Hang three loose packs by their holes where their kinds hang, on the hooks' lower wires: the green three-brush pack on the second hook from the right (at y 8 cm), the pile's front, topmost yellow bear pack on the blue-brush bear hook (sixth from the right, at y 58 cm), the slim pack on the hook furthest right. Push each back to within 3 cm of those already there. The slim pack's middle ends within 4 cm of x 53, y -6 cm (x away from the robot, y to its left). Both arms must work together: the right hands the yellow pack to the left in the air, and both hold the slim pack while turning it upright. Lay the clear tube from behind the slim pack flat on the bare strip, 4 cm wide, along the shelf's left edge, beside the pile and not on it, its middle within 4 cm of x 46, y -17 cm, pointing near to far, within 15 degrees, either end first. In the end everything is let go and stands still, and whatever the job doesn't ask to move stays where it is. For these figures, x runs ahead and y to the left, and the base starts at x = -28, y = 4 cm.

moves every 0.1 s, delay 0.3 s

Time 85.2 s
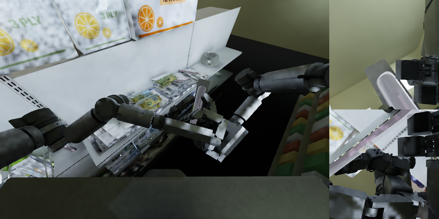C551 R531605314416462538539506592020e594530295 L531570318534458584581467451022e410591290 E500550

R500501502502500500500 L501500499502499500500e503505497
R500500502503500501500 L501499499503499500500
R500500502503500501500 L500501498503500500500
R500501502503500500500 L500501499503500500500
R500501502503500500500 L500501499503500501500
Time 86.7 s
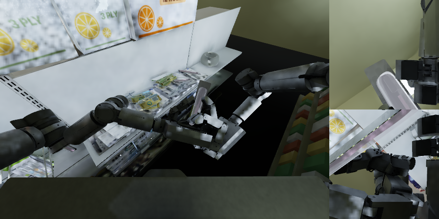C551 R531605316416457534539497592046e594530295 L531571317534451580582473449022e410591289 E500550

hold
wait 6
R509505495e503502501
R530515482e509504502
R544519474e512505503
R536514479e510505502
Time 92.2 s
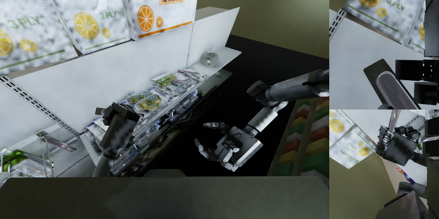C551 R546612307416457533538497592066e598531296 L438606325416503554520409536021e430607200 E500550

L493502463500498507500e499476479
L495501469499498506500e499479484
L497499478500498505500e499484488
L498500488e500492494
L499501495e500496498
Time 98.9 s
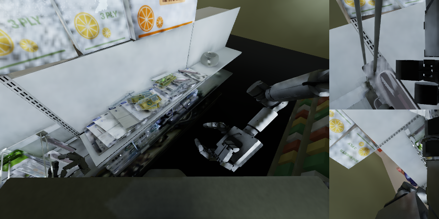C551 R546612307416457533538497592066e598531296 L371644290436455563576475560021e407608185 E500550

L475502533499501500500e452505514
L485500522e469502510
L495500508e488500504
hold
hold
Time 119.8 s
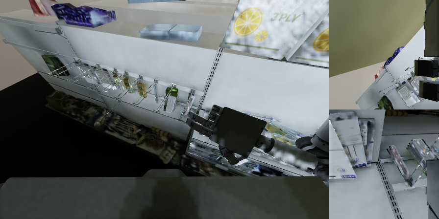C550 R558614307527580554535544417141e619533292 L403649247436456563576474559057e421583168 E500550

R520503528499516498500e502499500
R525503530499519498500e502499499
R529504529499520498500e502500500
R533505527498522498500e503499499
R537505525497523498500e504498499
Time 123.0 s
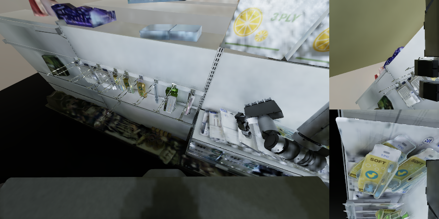C550 R628638326545579459416523451141e624541295 L402649247436456563576474559057e421583168 E500550

R502503502500500500514
R503506505500500500514
R502508505501500500510
R501511503500500500506
R500510498500497499490
R498507494501495497489
R497503490500493495478
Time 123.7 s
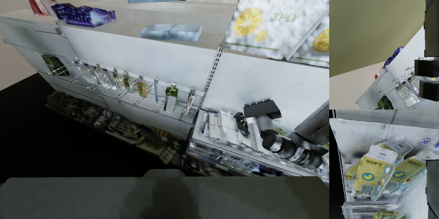C550 R629640328545579460416523451159e623543296 L402649247436456563576474559057e421583168 E500550

R497501488500491495481
R498501491500494497495
R499495496
R500488498
R502491502
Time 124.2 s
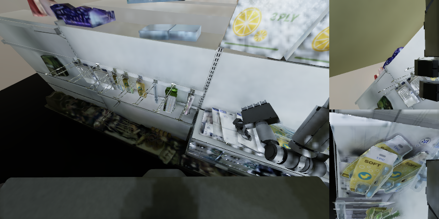C550 R628642325555577467424530443132e620547298 L402649247436456563576474559057e421583168 E500550

R503496505499500500500
R503498505
R503498505
R503499504499500499506
R503500504499500499506
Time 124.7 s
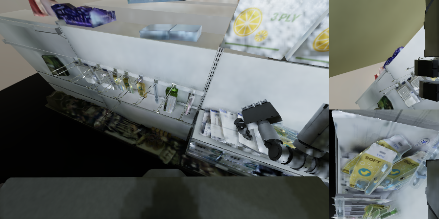C550 R628640325556576466425529441132e621544297 L402649247436456563576474559057e421583168 E500550

R502500505
R502499504
R502499503
R502500503499500499500
R502500503
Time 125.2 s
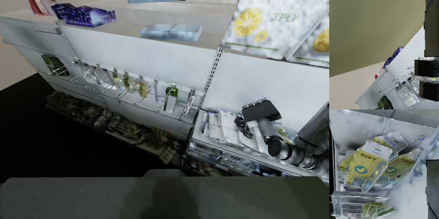C550 R630639327556575465425529441138e622542296 L402649247436456563576474559057e421583168 E500550

R501499503
hold
R501500501
R501500502
R501500502
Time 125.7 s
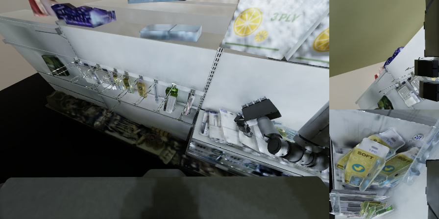C550 R630639328557574464425529440138e622541295 L402649247436456563576474559057e421583168 E500550

R501500502
R502500502
R502500502499500500500
R501500502
R501499502
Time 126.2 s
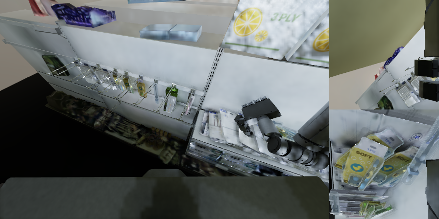C550 R631639329557574464425529440138e622541295 L402649247436456563576474559057e421583168 E500550

R501499502
R501500502
hold
hold
hold
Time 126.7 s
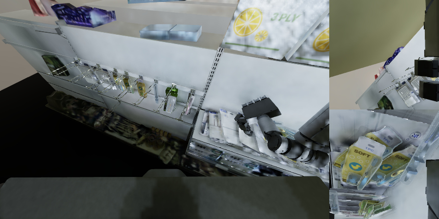C550 R632639330557574464425528440138e623540295 L402649247436456563576474559057e421583168 E500550

hold
R501500496
R501500492
R501505493499500499500
R501510496
R501512500500498499500
R502513502500496498500
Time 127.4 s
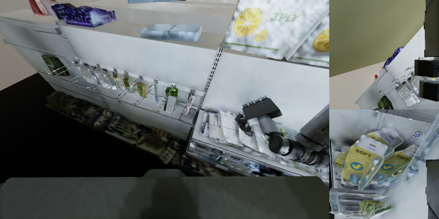C550 R632639329557574464425528440138e623540295 L402649247436456563576474559057e421583168 E500550

R505508506501492497475
R507503509501488498475
R507502507501491498493
R506501507501492498478
R504503507501491498478
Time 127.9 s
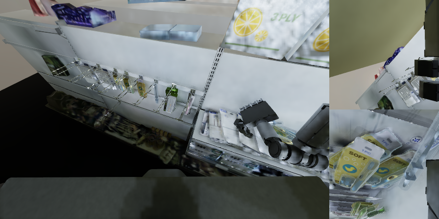C550 R633644330563572470432531433117e622546296 L402649247436456563576474559057e421583168 E500550

R505503506502491498494
R504502505501494498500
R502502505501495498478
R502502505501494498478
R502502505501494498494
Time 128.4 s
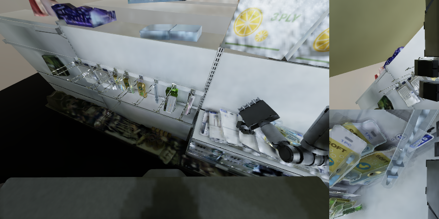C550 R635645334569570483445535424091e625547296 L402649247436456563576474559057e421583168 E500550

R502502505501495499500
R502502504501495499500
R501501504501496499500
R501502503501497499479
R501502503500496499479
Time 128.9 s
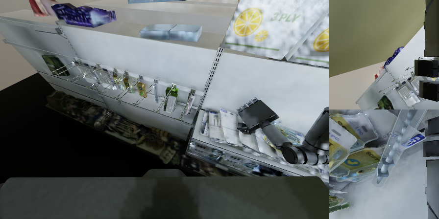C550 R636646337572569491454538420069e625548296 L402649247436456563576474559057e421583168 E500550

R501501502500496499495
R500500503501497500500
R500501503500498500500
R501501502500498499500
R500501502500497500500
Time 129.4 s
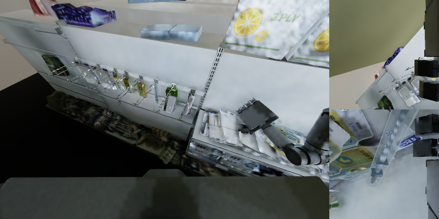C550 R636647338574568498461539417048e625550296 L402649247436456563576474559057e421583168 E500550

R500501502500497500500
R500501502
R501501502501498500500
R500501502501497500500
R501501502500497499500
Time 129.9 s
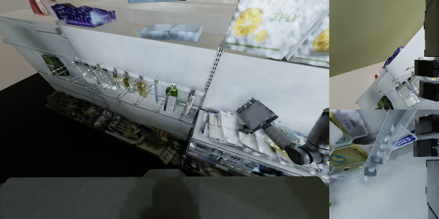C550 R636647340574567501465540415048e625550296 L402649247436456563576474559057e421583168 E500550

R501501502500498499486
R500501502500498500486
R500501502
R500500501500499500491
R500500500500499500491
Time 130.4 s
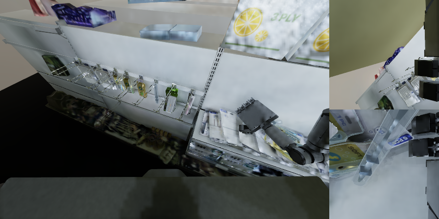C550 R637647341574567505469541414040e626551296 L403649247436456563576474559057e421583168 E500550

R500500500500500500495
hold
hold
hold
hold
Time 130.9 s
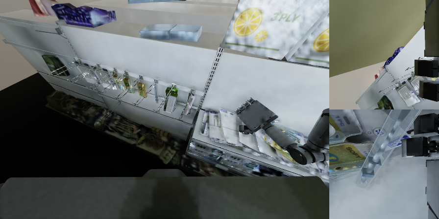C550 R636648341574567506471540413030e626551296 L403649247436456563576474559057e421583168 E500550

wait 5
R499495499e500495499
R496482495e500482497
R492468491e499469493
R489462488e499463489
R489464489e499466488
R492476492e499478491
R497490497e500492496
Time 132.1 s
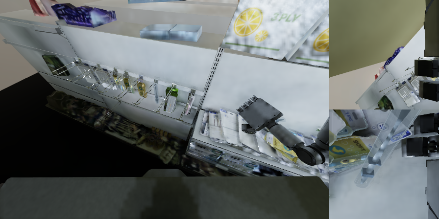C550 R634639338574567505470540413030e626543294 L403649247436456563576474559057e421583168 E500550

R500498500
hold
hold
hold
R459502508502491508500e489504505
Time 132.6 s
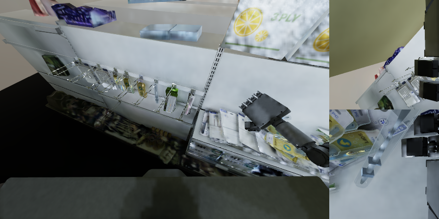C550 R632631335574567506470540413030e624535291 L403649247436456563576474559057e421583168 E500550

R381504513503474523500e470512514
R368502505501471525500e466512514
R435500498500486512500e483506506
R488500499500497502500
hold
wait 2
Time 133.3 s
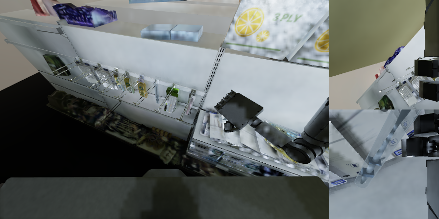C550 R591631338548584527488536408030e615538295 L403649247436456563576474559057e421583168 E500550

hold
R496500501500498500500e499501500
R487502504501493501500e497503501
R476506506502487502500e495507503
R467509507501482501500e492508504
R462511506501478500500e490508504
R460512504502476498500e488511504
